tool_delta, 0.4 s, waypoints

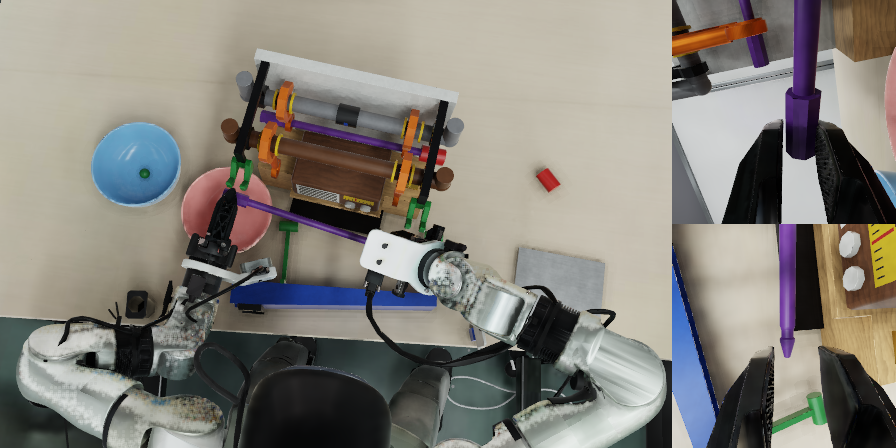R 75 835 188, -42 80 43, 32 -31 89, 24. L -140 815 253, 29 -3 96, -19 98 9, 17. Camera 940, 0 97 26, 100 0 0

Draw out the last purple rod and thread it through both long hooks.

R500496494501500500501 L500500500500500500487
